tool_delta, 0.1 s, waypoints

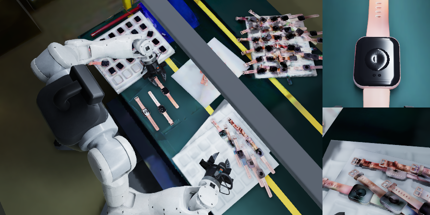R 250 1061 107, 45 57 68, 83 1 -56, 41. L -18 1249 549, 33 83 -46, -82 0 -58, 41. Camera 1278, -1 95 31, 100 1 0

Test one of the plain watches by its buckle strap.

R500500500500500500499 L500500505500500500499
